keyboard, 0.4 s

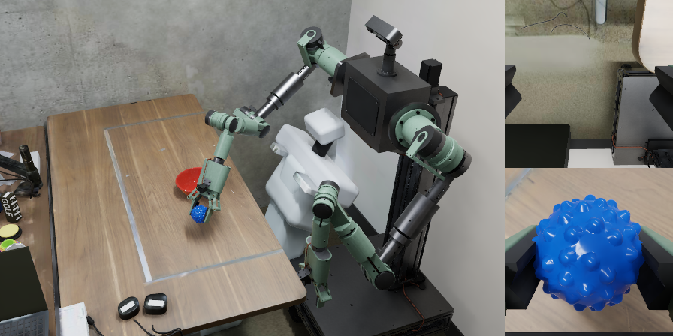R -182 1173 1421, -33 81 -48, -81 1 58, 49. L 180 1205 1095, -1 100 2, -35 -3 94, 75. Camera 1269, 0 56 83, 100 0 0

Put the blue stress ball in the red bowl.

R> a8 r16 w103 i7 e8 l6 x5
